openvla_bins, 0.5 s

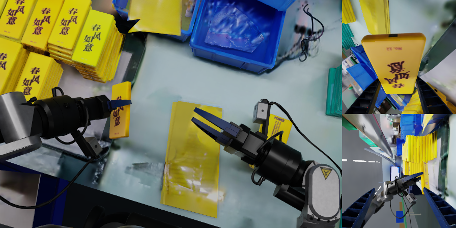R 60 10 794, -85 -51 11, 0 21 98, 96. L -138 -28 924, 63 -18 76, -75 13 65, 63. Camera 1013, 0 -21 -98

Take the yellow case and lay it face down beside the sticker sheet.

128 128 128 128 128 128 238 163 126 98 125 195 114 125
